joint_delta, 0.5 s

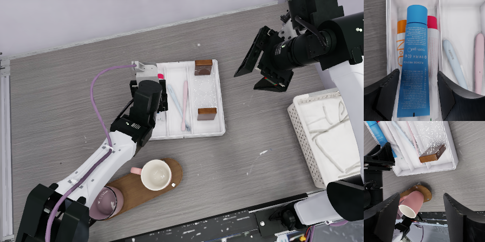R joints 2 103 116 -80 -14 42, 367 -223 259, 37 26 -89, -51 -75 -43, 57. L joints -37 118 79 1 -20 -15, 464 21 64, 80 -17 -57, -20 -98 1, 51. Camera 151 -18 774, 27 -4 -96, -22 -97 -2

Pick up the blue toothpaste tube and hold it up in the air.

R500500500500500500501 L501516470529499503501
